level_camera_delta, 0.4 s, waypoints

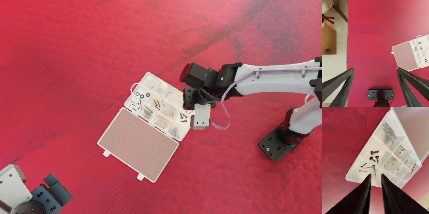R 93 868 263, -35 94 -4, -93 -35 -9, 20. L -273 625 -20, -26 90 35, 78 -2 63, 90. Camera 923, 0 96 29, 100 0 0

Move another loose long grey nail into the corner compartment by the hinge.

R499516503500500500501 L500500500
